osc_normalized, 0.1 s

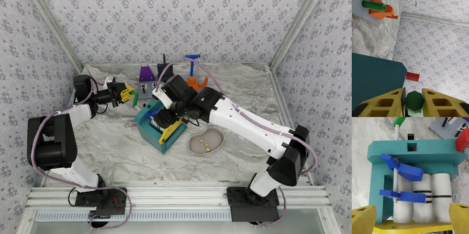R 267 38 240, 38 47 -80, 77 -63 -1, 70. L 397 194 206, 37 -92 -13, 22 -5 98, 15. Camera -112 -3 855, 50 1 -86, 0 -100 -1

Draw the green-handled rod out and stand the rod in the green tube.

[-0.002, -0.005, 0.010, 0.000, 0.000, 0.000, -0.50, -0.013, -0.023, 0.002, 0.001, -0.001, -0.008, 1.00]
